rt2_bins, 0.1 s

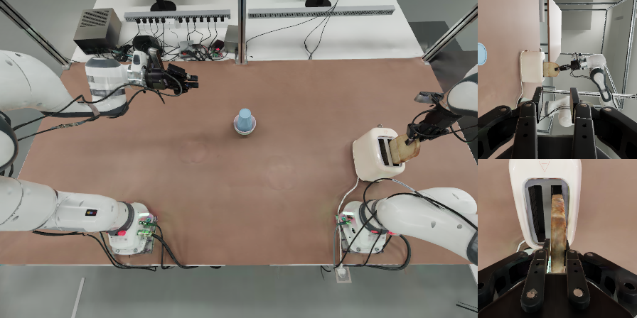R 265 -661 259, -26 1 -97, -8 -100 1, 18. L 477 192 369, 1 -99 -12, 1 -12 99, 29. Camera -52 19 932, 35 1 -94, 0 -100 -1

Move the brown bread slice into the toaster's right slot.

0 128 127 128 128 128 128 203 128 128 128 128 128 128 166
